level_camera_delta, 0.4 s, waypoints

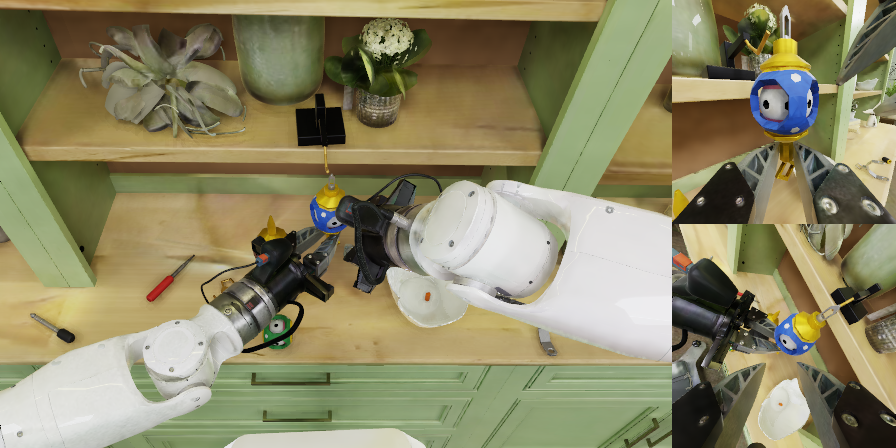R 47 568 461, -34 71 62, 40 -48 78, 40. L 5 635 516, 63 3 77, 77 0 -63, 14. Camera 909, 2 76 65, 100 -2 0

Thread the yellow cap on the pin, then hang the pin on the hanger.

R490499496504499499501 L496493507501497500486
